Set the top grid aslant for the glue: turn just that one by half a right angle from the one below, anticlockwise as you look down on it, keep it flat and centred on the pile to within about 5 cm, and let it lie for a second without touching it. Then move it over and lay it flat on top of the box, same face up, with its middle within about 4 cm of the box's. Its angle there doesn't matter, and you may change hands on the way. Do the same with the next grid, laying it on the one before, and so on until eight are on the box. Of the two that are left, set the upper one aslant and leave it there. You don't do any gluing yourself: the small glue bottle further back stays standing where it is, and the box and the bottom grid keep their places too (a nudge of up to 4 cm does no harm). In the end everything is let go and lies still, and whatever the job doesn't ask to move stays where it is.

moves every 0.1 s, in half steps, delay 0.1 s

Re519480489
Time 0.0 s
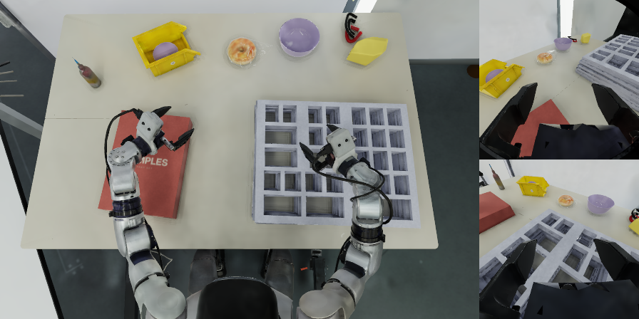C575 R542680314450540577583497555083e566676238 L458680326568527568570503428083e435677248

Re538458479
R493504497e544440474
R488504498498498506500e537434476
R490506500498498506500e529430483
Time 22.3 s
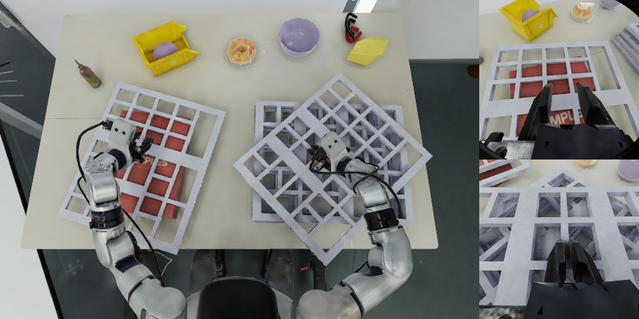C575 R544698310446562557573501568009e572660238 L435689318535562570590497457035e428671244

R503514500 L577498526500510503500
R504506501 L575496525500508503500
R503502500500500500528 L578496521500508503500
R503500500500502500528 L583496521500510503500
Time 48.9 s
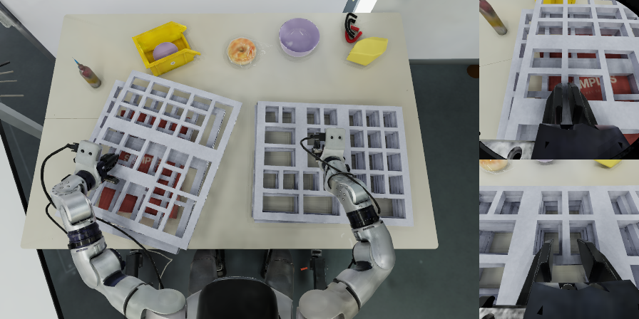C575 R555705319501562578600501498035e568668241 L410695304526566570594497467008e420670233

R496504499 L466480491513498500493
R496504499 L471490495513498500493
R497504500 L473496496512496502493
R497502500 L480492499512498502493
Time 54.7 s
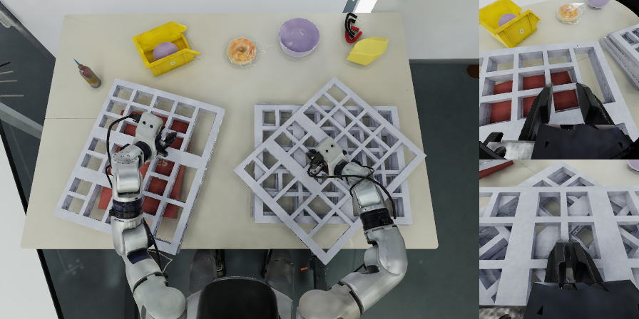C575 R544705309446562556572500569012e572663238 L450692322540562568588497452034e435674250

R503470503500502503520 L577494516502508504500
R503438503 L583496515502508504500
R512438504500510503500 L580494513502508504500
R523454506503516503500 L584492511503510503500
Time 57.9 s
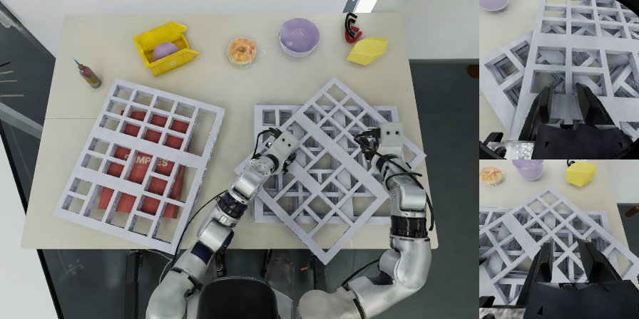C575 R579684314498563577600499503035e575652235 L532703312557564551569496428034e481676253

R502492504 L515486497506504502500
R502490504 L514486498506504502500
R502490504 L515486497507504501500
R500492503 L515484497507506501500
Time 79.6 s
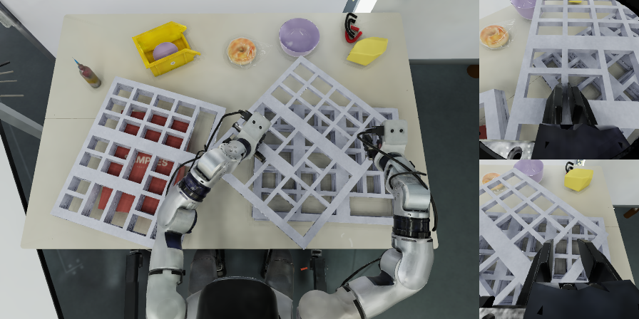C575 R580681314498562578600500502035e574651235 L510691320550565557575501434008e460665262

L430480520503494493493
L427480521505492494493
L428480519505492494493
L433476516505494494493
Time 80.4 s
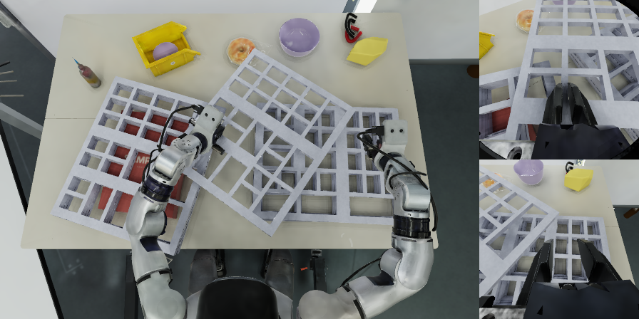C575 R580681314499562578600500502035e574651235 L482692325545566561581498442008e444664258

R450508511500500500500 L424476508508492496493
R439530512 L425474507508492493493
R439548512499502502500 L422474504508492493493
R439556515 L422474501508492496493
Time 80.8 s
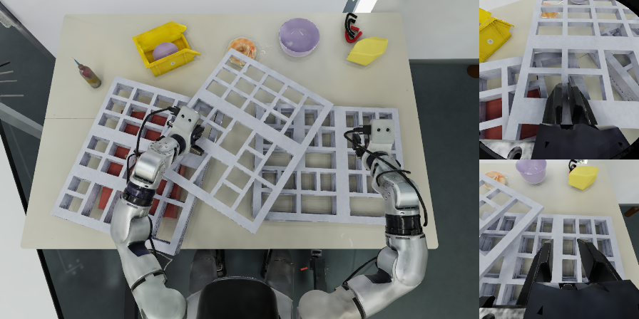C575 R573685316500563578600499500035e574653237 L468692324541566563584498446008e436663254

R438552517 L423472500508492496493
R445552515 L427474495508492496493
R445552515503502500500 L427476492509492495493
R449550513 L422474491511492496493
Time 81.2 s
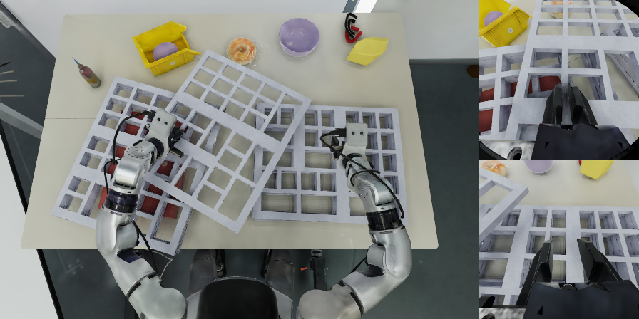C575 R563696318500563578600501499035e572660239 L453693322538566565587498451008e430662249

R453546511 L424470490511492496493
R463540511 L429470489510492498493
R477530507 L427472485508492496493
R487524503 L423472481510492498493
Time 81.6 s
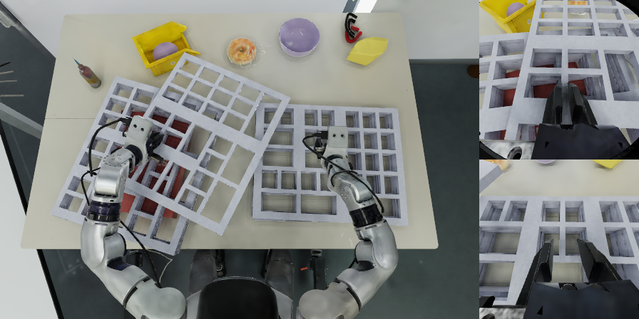C575 R555704319500563578600502499035e569666241 L440692319535566567590498456008e424661243

R499518502 L420474482510492498493
R496518502 L419472479510490498493
R496518502 L421472477510490498493
R494518501 L420470474510490498493
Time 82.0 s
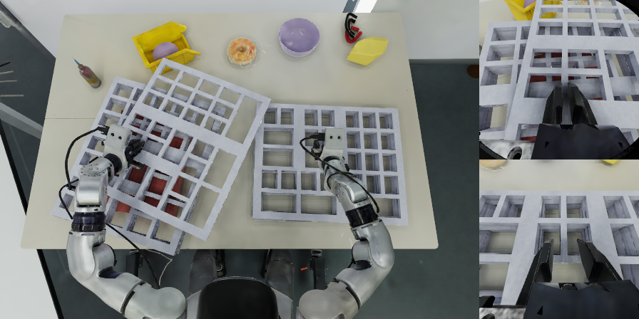C575 R555707319501563578600501498035e568668241 L427693313531566568592498460008e420659237

R493516502 L424470473511492496493
R493514502 L424472470510492498493
R494510501 L426470471511492499493
R494508501 L430470472511492499493
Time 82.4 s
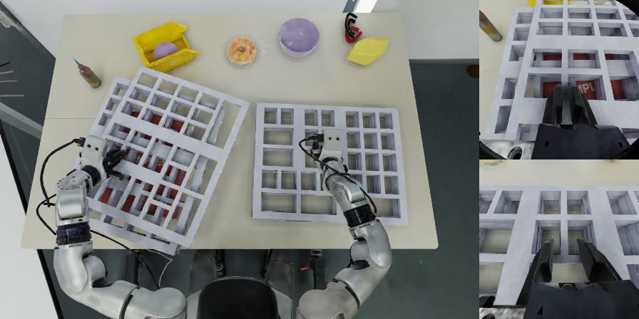C575 R555710320501562578600501498035e568669241 L414693307528566569593498464008e417658231

R493504499 L439470474513492497493
R493504499 L448470479510492498493
R493504499 L458470485511494499493
R493504499 L463470488511494499493
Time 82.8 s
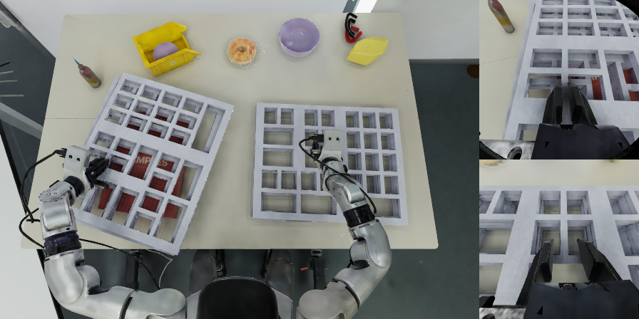C575 R555710320501562578600501498035e567669241 L405693301526566571595497468008e416656228

R494504498 L469472491510496500493
R494504498 L478476498510498500493
R494502498 L483486502508498499493
R496502499 L487492503507498501493
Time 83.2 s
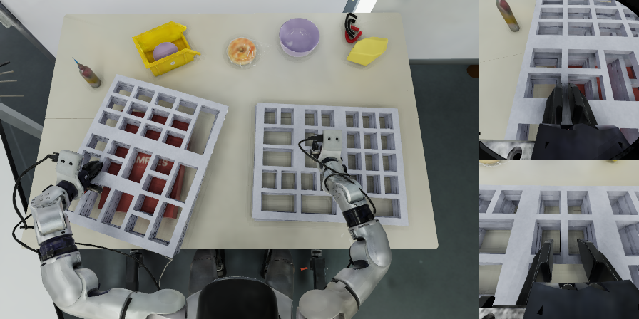C575 R555710320501562579600500498035e567670241 L402693299526565572595497469008e416656226

R496502499 L489498504507498501493
L490500502506498502493
L490496502506498502493
L489490501506496502493
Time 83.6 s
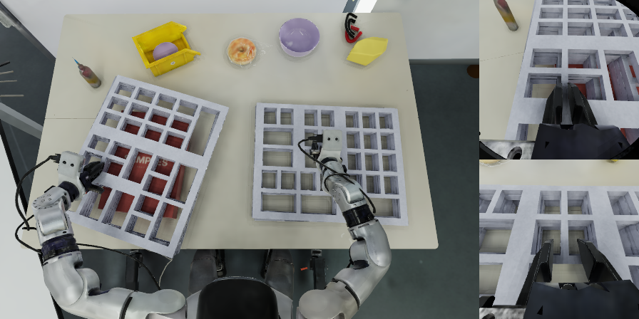C575 R555710320501562578600500498035e567670241 L402695299527564572595497468008e416657227

L490488502504496501493
L490486502506496499493
L492484504506498499493
L492484504506498499493
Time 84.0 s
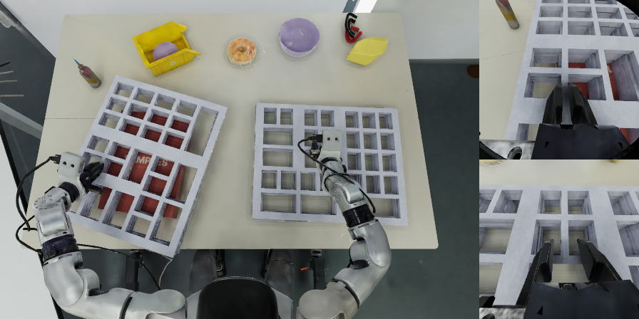C575 R555710320501562578600500498035e567670241 L401695299526564572595497469008e415657226

L492484504
L495486503
L499490502
L499494502
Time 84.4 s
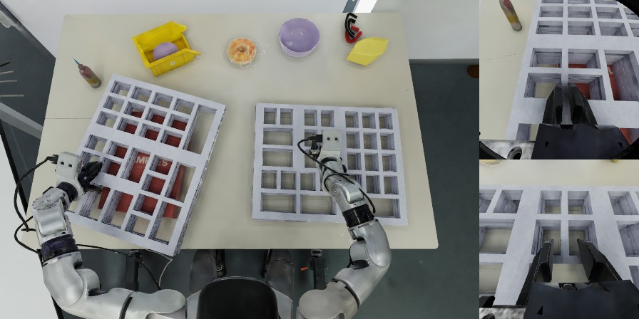C575 R555710320501562578600500498035e567670241 L401694299525563574595498470008e415657226

L499496502
hold
hold
L500504497
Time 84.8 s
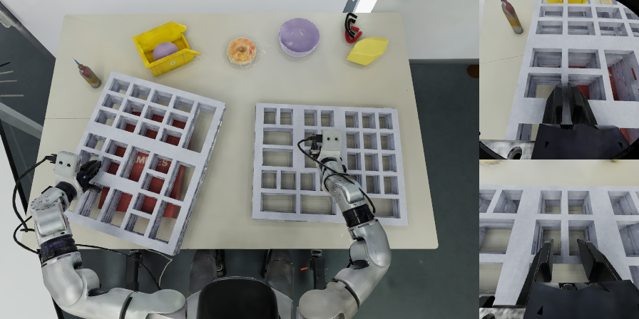C575 R555710320501562578600500498035e567670241 L400693300525562574595498470008e415657226

hold
hold
hold
hold
R501500506500502500485 L500508500
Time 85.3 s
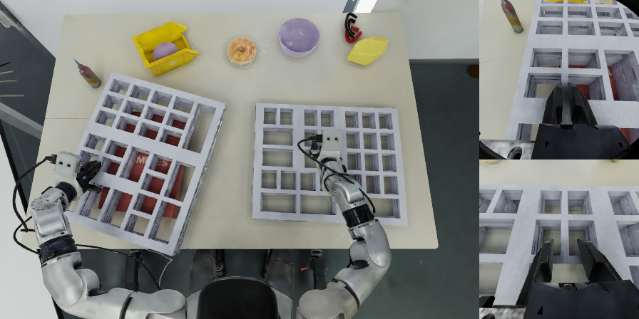C575 R555710320501562578600500499035e567670242 L400694300525562574595498470008e415657226

R500500513500506500485 L500516500
R504502511500506497485 L500514500
R512500504500506497492 L502510501
R510500500500502497495 L502506501
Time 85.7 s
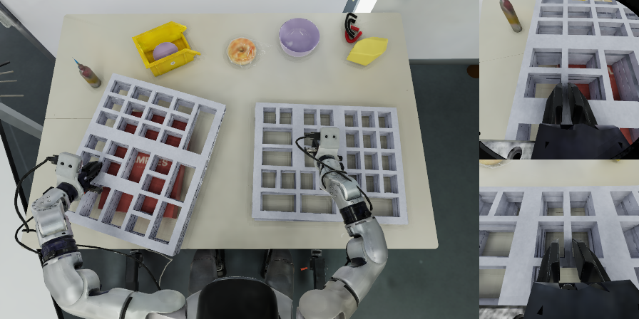C575 R553710321501562578600501497017e566670243 L400695299525562574595498469008e415658226

R507500501 L502506501
R506500499 L503506500
R506500499 L503506500
R506498499501502498486 L503504500500500500528
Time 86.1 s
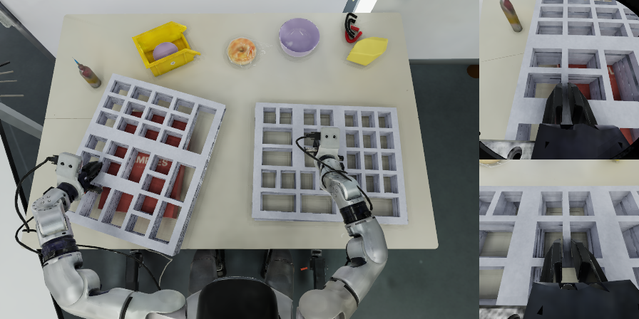C575 R554710321502562578600501497015e566670243 L400695299525562574595498470008e415658226

R506500499501502498486 L500502500500500500528
R500500500500500500493 L502502501500500500520
R500500500500500500493
R500500500500500500493
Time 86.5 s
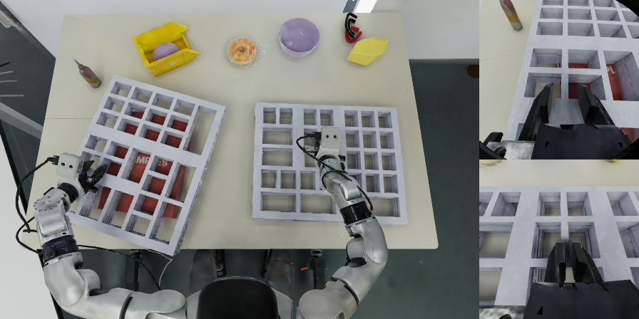C575 R554710321503562578600500496008e566670243 L400696299525563574595498470034e415658226

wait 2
R497488497500494500493 L500468500
R495474496500490500493 L500440500
R494476498502492501493 L500450497
R484478497503480503493 L513474506497502500500
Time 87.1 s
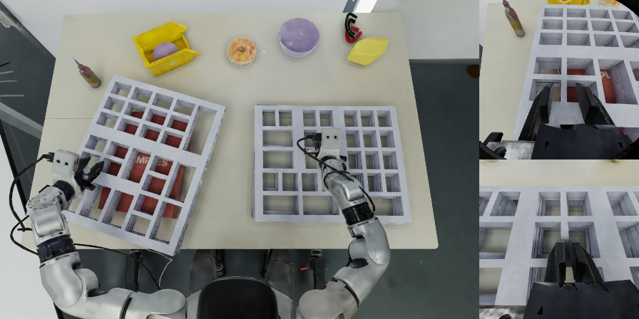C575 R554709320501564577600499500008e567669242 L400689300525561575595498470034e416656227

R480478497505468504493 L529486515
R481480492506460499493 L546488529497506500500
R476486488506458499493 L558502534496506502500
R477486487506456499493 L565506537496508502500
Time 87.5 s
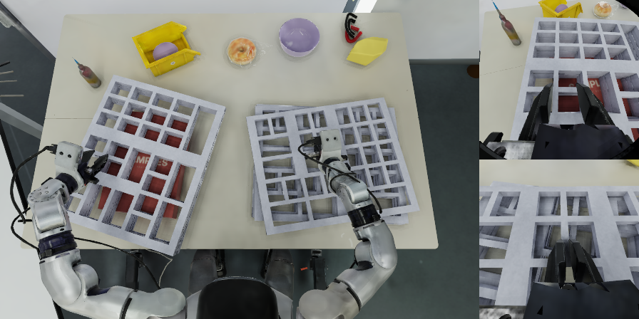C575 R551708318485564575598501519008e569666241 L407685304528561575594497467034e416654229

R480486487504456501493 L565508534496508502500
R481486485504456501493 L568506534496508502500
R484484487507458501493 L566506533497506503500
R486484486507458501493 L567506531497508503500
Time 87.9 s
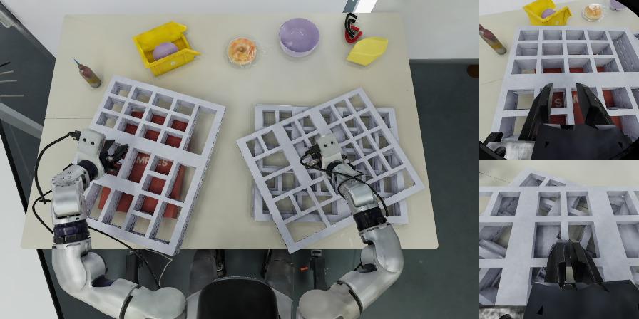C575 R547709313465564568589502545008e571664239 L419685311531561573593497462034e418656234

R487484484507458501493 L570506531497508503500
R493490487507464501493 L567502531497508503500
R493496489507470501493 L571504529497508503500
R498502499507482501493 L571504526497508503500
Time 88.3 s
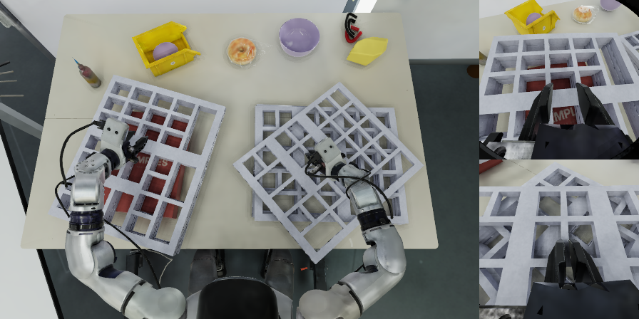C575 R544709309449563558576502565008e571664239 L432686317535562570591497458034e421658240

R500510503504492501493 L572502525500508503500
R501506506 L575500522500508503500
R499500504 L578498521500508503500
R500498503502500501528 L580498518499510502500
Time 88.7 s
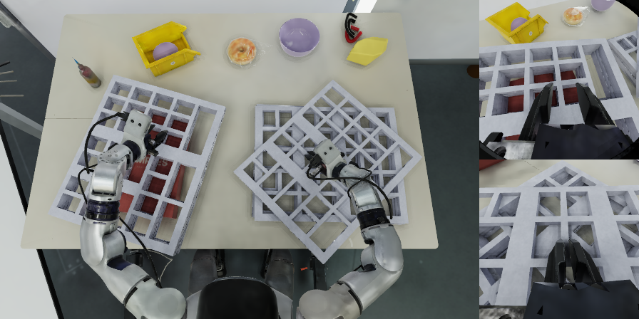C575 R544710309445562556572501569008e571665239 L444686321537562569589498454034e426660246

R500498503502502501528 L580498518499510502500
R500468503502502501520 L577498516502510501500
R500438503 L580498513502510501500
R509434505503508503500 L578496511502508501500
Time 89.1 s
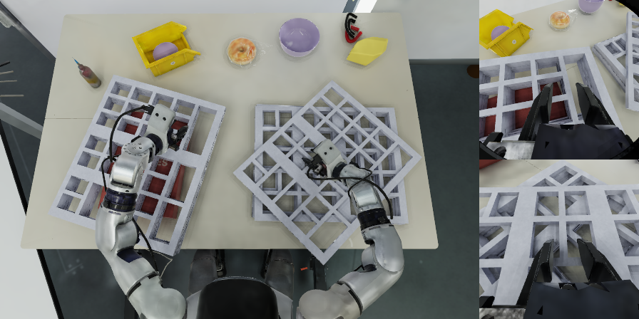C575 R545709309446563556572501569034e571664239 L458687325541563566586498449034e432661251

R521442512505516504500 L586494508500510500500
R530456511505520504500 L586496505500510500500
R531458512505522504500 L580494503502510501500
R534456515506522502500 L585494499500512500500
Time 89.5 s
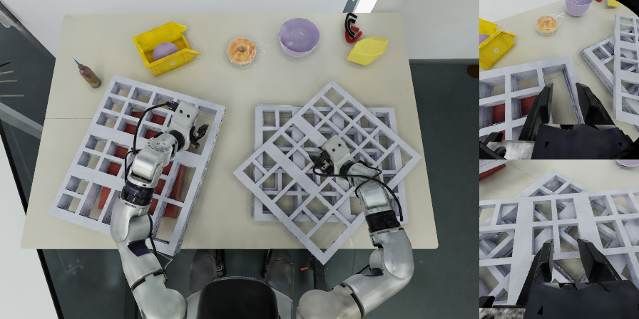C575 R549702309451564559578502563035e573660237 L472687326544563564583498445034e438662256

R533458514506522502500 L582492500502510501500
R534456512506524502500 L582494497502510501500
R536454513506524502500 L586494492502510501500
R533456514506522502500 L580496490502510501500
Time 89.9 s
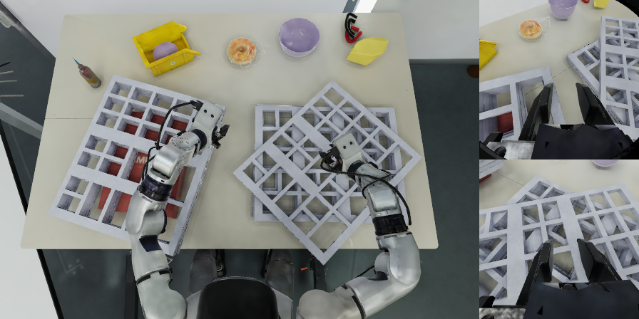C575 R555698310460564565586501551035e574657235 L486687326548563562580498440034e446662259

R536456513506522502500 L585500486500512500500
R538456513506524502500 L581510486502510501500
R538456513506524502500 L578518486502510501500
R540456514506526502500 L579522484504510501500
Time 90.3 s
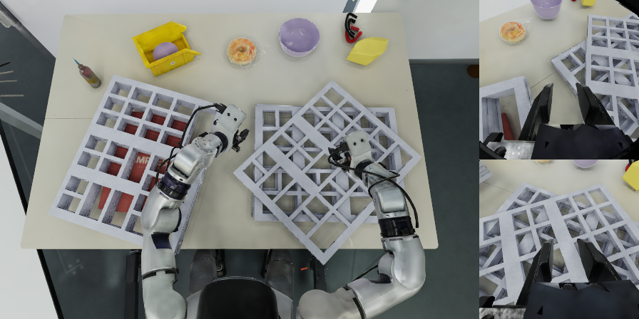C575 R561693311468564570591501541035e575655234 L500689323551563558577498436034e453664261

R541456513506526502500 L572528484504508501500
R544456512507526501500 L571528482504508501500
R542456511507524501500 L571528482504508501500
R542456511506524502500 L573528479506510502500
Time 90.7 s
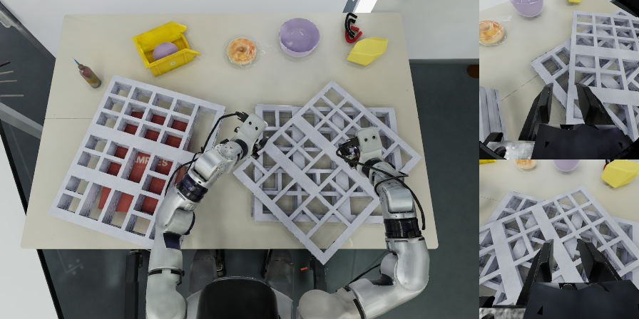C575 R567689312478564574596500528035e575653234 L512695320554563555574496432034e460667261

R542456511506526502500 L573528476505510504500
R531466509504518501500 L548516485505508504500
R529470508504516501500 L540514489505506504500
R529468508506516499500 L541512487506506502500
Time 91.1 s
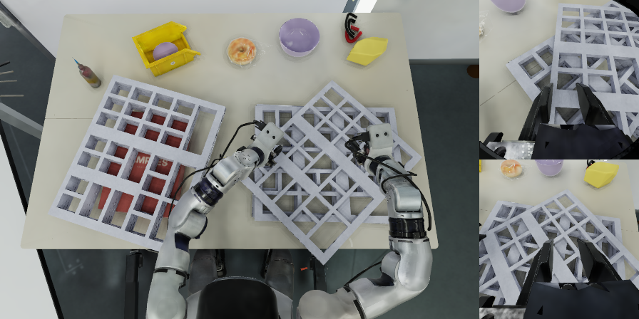C575 R572685313487564576599500517035e575651234 L522700316556564554571497430034e467670260

R527470509506516499500 L545514485504506501500
R517474508506510502500 L534506489504506501500
R515476507506510502500 L529506490504506501500
R515478507506508502500 L527504489506506502500
